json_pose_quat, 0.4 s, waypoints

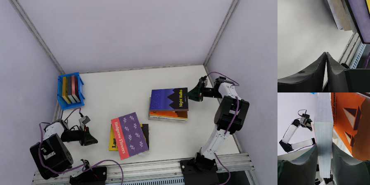R 374 -299 169, 38 88 -28, -8 -27 -96, 23. L 167 262 86, 17 -83 -53, -59 -51 63, 0. Camera -101 14 976, 54 -2 -84, -7 -100 -2
{"right": {"position": [0.374, -0.299, 0.169], "rotation": [0.584, -0.786, 0.152, -0.132], "gripper": 0.023}, "left": {"position": [0.167, 0.262, 0.086], "rotation": [0.434, 0.841, -0.236, 0.221], "gripper": 0.000}}

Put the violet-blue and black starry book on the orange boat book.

{"right": {"position": [0.374, -0.299, 0.174], "rotation": [0.588, -0.784, 0.144, -0.140], "gripper": 0.000}, "left": {"position": [0.166, 0.262, 0.085]}}
